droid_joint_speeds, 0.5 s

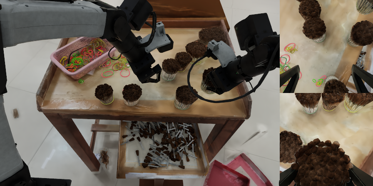R joints 14 86 51 -27 -11 -21, 330 -191 86, 39 30 -87, 62 -79 1, 59. L joints -37 109 84 -37 10 26, 356 8 113, 26 -41 -87, -90 -44 -5, 95. Camera -80 -2 554, 61 6 -79, 6 -100 -3

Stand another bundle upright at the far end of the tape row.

[0.03, 0.11, -0.26, 0.35, 0.06, 0.13, 0.65, -0.12, 0.56, 0.53, 0.24, -0.28, -0.58, 0.02]
